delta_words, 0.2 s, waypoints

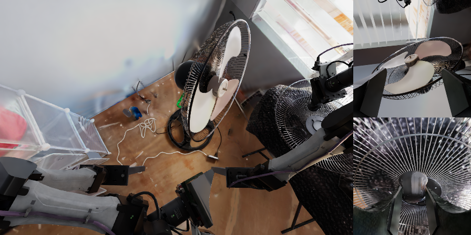R 587 650 245, 5 100 3, 98 -5 18, 35. L 73 484 -40, 87 18 46, -14 98 -12, 87. Camera 726, -1 96 27, 100 2 0

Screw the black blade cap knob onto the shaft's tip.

R left 32 up 50 tipaway 7 ccw 9 tipleft 1 close 35 L right 0 ccw 1
